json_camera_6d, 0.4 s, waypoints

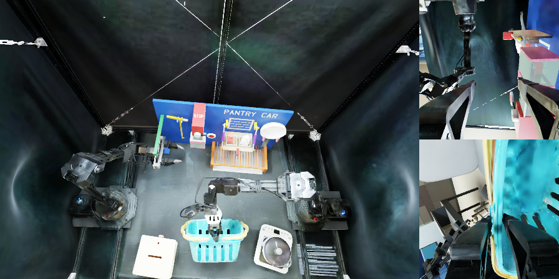R 24 395 978, 2 99 15, 1 -15 99, 12. L -133 70 1119, 99 15 8, 9 -89 45, 53. Camera 1244, 5 -44 -89
{"right": {"position": [0.024, 0.395, 0.978], "rotation": [-1.000, 0.023, 0.012, 0.008, -0.154, 0.988], "gripper": 0.012}, "left": {"position": [-0.133, 0.070, 1.119], "rotation": [-0.139, 0.435, 0.890, 0.094, -0.889, 0.449], "gripper": 0.053}}

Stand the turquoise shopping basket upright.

{"right": {"position": [0.020, 0.378, 0.965], "rotation": [-1.000, 0.003, -0.022, -0.020, -0.482, 0.876], "gripper": 0.000}, "left": {"position": [-0.133, 0.070, 1.119], "rotation": [-0.139, 0.435, 0.890, 0.093, -0.889, 0.449], "gripper": 0.053}}
